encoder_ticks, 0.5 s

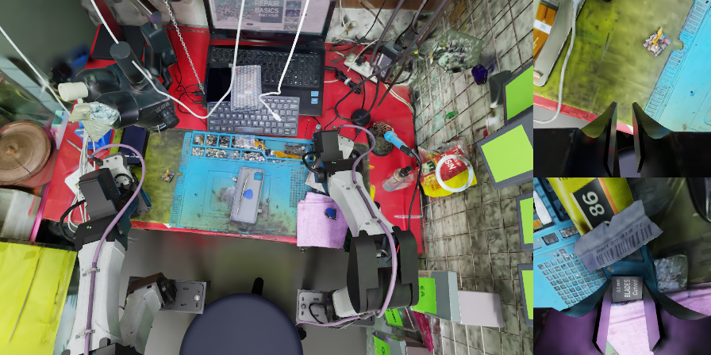R joints 11 101 62 -33 10 29, 337 -176 20, 33 -12 -94, -33 -95 1, 33. L joints 21 60 37 -30 5 -4, 242 305 81, 59 14 -80, 36 -93 11, 16. Camera 79 -26 885, 29 1 -96, 7 -100 1
2177,3194,2750,1668,2167,2374,33,2291,2728,2463,1706,2104,2004,16

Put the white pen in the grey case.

2178,3198,2748,1663,2163,2376,23,2457,2813,2540,1678,2218,2123,17
